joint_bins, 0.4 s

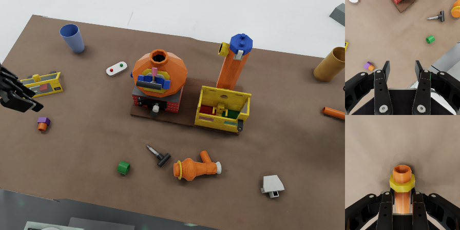R joints -9 30 -15 -97 25 122 67, 634 -602 14, 5 22 -98, -97 23 0, 27. L joints -28 -48 20 -138 2 101 30, 349 382 301, 11 -23 -97, -64 -76 11, 50. Camera 140 4 763, 45 8 -89, 19 -98 1

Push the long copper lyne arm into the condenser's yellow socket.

129 122 127 127 126 125 128 0 128 127 128 128 128 128 128 146
